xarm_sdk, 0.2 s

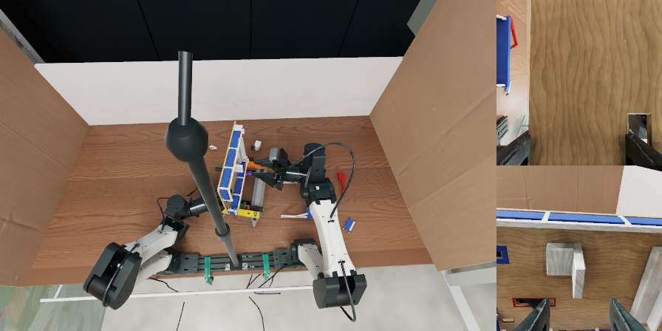R 223 -84 369, 27 95 -14, 96 -27 7, 40. L 193 12 235, 28 -96 7, 4 9 100, 58. Camera -149 -35 1010, 51 -3 -86, -5 -100 0
right.set_servo_cartesian([222.5, -84.1, 368.7, 155.2, -81.1, 99.2])
right.set_gripper_position(357)
left.set_servo_cartesian([193.2, 12.0, 235.0, 85.7, 3.5, 16.0])
left.set_gripper_position(515)

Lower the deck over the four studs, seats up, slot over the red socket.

right.set_servo_cartesian([218.1, -79.2, 360.5, 167.5, -81.7, 89.4])
right.set_gripper_position(359)
left.set_servo_cartesian([187.4, 10.0, 249.1, 82.8, 2.1, 14.9])
left.set_gripper_position(149)
